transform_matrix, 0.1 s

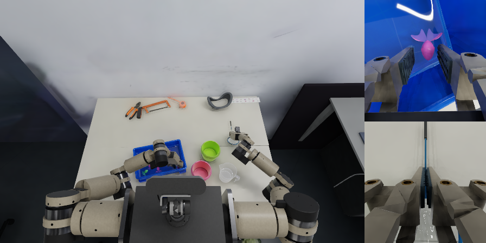R 566 -334 29, 59 5 -81, 0 -100 -6, 2. L 326 24 42, -3 -26 -96, -13 -96 26, 30. Camera -91 -26 1241, 52 2 -85, 1 -100 -2
right matrix: 0.811 -0.003 0.586 0.566 -0.040 -0.998 0.050 -0.334 0.584 -0.064 -0.809 0.029; gripper: 0.002
left matrix: 0.991 -0.128 -0.033 0.326 -0.132 -0.956 -0.262 0.024 0.002 0.264 -0.964 0.042; gripper: 0.030

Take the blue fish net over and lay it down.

right matrix: 0.811 -0.004 0.586 0.565 -0.040 -0.998 0.049 -0.334 0.584 -0.064 -0.809 0.028; gripper: 0.016
left matrix: 0.991 -0.127 -0.033 0.326 -0.131 -0.956 -0.263 0.024 0.002 0.265 -0.964 0.041; gripper: 0.005
